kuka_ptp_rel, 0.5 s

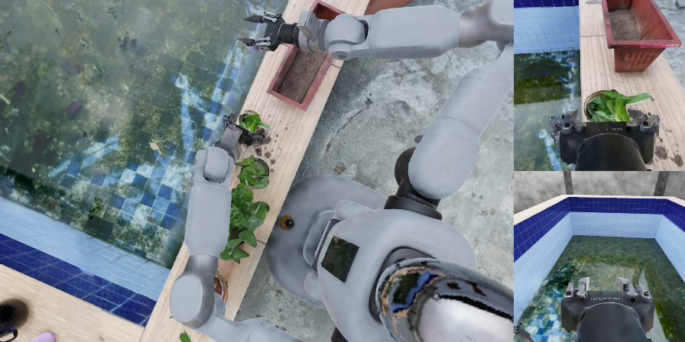R joints 31 -10 -97 113 81 -3 10, 496 -447 240, 87 7 -48, 8 -100 0, 55. L joints 7 -84 69 -66 -46 25 27, 400 -263 25, -6 -64 -77, -100 9 1, 94. Camera 279 -39 1370, 3 -6 -100, -92 -39 0

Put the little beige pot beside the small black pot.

R: GRIP(54.3)
L: PTP_REL {A1 -0.03, A2 -0.04, A3 0.01, A4 -0.01, A5 -0.08, A6 0.14, A7 -0.08}
L: GRIP(50.2)
